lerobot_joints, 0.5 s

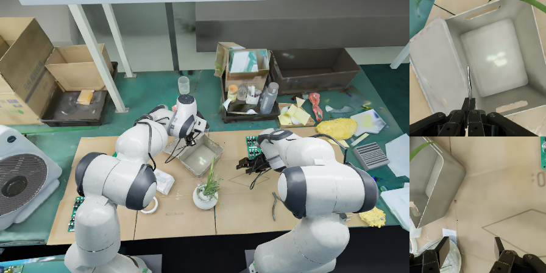R joints 2 6 -8 -147 62 136 -51, 442 -233 111, 11 59 -80, -7 -80 -60, 64. L joints -29 24 4 -107 1 130 37, 584 43 158, 1 2 -100, -88 -47 -2, 3. Camera -84 -9 1210, 56 -3 -83, -5 -100 0
{"right_j1.pos": 2.4, "right_j2.pos": 5.7, "right_j3.pos": -8.0, "right_j4.pos": -146.7, "right_j5.pos": 61.5, "right_j6.pos": 135.5, "right_j7.pos": -51.3, "right_grip.pos": 73, "left_j1.pos": -28.7, "left_j2.pos": 24.0, "left_j3.pos": 4.2, "left_j4.pos": -106.7, "left_j5.pos": 0.6, "left_j6.pos": 130.0, "left_j7.pos": 36.8, "left_grip.pos": 4}

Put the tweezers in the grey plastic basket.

{"right_j1.pos": -2.0, "right_j2.pos": -4.3, "right_j3.pos": -12.1, "right_j4.pos": -160.7, "right_j5.pos": 17.4, "right_j6.pos": 151.8, "right_j7.pos": -39.9, "right_grip.pos": 72, "left_j1.pos": -35.2, "left_j2.pos": 30.0, "left_j3.pos": 3.9, "left_j4.pos": -103.5, "left_j5.pos": -2.2, "left_j6.pos": 132.4, "left_j7.pos": 14.1, "left_grip.pos": 0}
